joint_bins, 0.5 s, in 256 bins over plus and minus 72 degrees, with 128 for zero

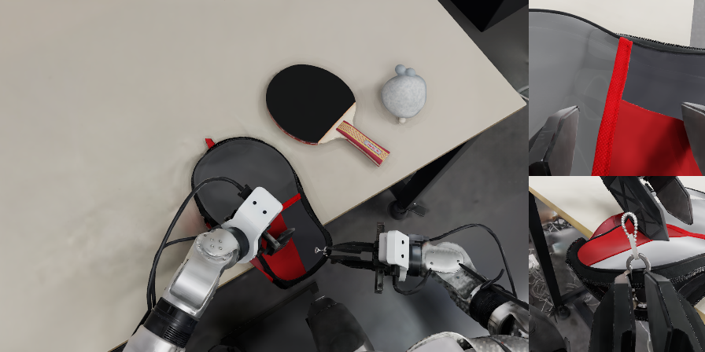R joints 24 -52 20 12 45 -44 49, 184 -176 43, 63 76 -15, 77 -63 2, 7. L joints -56 12 -58 17 -41 43 -22, 283 -132 37, 13 -74 -66, -97 -22 5, 59. Camera 110 3 844, 29 -18 -94, -54 -84 0

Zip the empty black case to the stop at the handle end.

130 134 127 123 95 116 115 0 128 128 128 127 128 129 129 186
